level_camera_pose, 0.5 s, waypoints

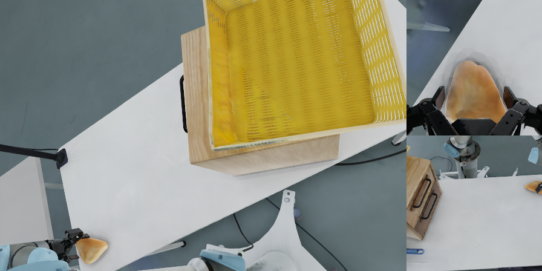R -906 861 -155, 1 100 0, 49 0 87, 88. Camera 887, -40 88 24, 91 42 0
R274715211501600500549500587088

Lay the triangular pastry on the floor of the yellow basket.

R274720211501600500549500587038
